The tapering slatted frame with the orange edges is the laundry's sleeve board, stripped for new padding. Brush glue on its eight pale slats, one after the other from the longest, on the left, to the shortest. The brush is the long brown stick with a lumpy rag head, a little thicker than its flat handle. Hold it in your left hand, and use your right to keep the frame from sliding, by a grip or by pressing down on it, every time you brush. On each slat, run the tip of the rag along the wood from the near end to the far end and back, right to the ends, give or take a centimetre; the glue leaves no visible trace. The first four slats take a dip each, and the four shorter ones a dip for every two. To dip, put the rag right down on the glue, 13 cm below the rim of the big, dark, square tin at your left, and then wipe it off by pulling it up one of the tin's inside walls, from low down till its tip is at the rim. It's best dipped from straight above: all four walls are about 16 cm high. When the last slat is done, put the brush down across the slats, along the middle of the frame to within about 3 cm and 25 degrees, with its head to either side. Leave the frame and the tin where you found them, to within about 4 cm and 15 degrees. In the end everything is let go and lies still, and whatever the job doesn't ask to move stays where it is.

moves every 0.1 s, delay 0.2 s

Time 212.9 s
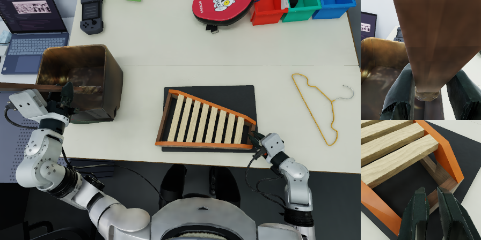C575 R543664280449545573581496559012e560640201 L413602303492520598598485511028e424621235

R500513493493501501500 L509450497503509499490e488457495
R501514492493502501500 L523467494502518500490e487468482
R501514492493502501500 L538483491502527499490
R501514493493501501500 L557499486504536499490
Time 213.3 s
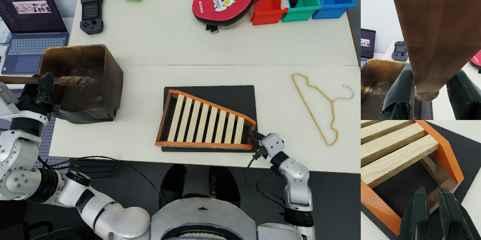C575 R543664280449544573581496559012e560640201 L415586301499517599599487503028e422612236

R500514492493501500500 L564501480507539500490
R500513492493501500500 L571505477509542501490
R500513493493501500500 L572504476510542502490e500515489
R501514492492501501500 L572506476509541502490e502514495
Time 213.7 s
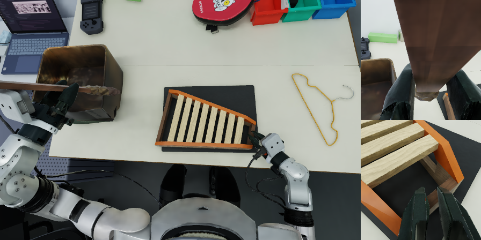C575 R543664280449544574581496559012e560640201 L436592295542517589590485460028e420613230

R501514492493501501500 L575509476508541502490
R501514492493501501500 L578512475507540501490
R500513493493501501500 L577514475506538501490
R500513493493501500500 L576515475505536501490
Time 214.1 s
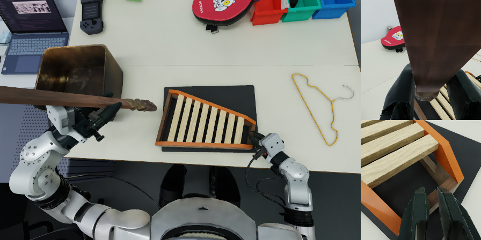C575 R543664280449544574581496559012e560640201 L461598287577514562563491423028e421618230

R500513492493501500500 L575516475505535501490
R501514492493502501500 L574517475504533501490
R501514493493501501500 L572518476504532501490
R501514493493501501500 L565517479503528501490
